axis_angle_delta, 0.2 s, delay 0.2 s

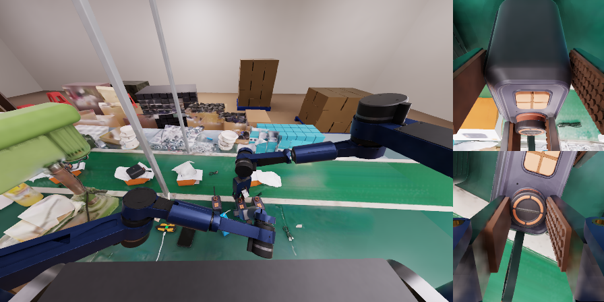R 414 -79 107, 1 0 -100, -44 90 0, 25. L 365 -91 73, 50 9 -86, -18 98 0, 54. Base. Camera 19 1 760, 79 -1 -62, -1 -100 0

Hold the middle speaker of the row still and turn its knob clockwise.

right position: 0.0 -0.1 0.0; rotation: 0.00 0.00 -1.00 39.8; gripper: 1.9
left position: 0.0 0.0 0.0; gripper: 4.8
base: 0.0 0.0 0.0
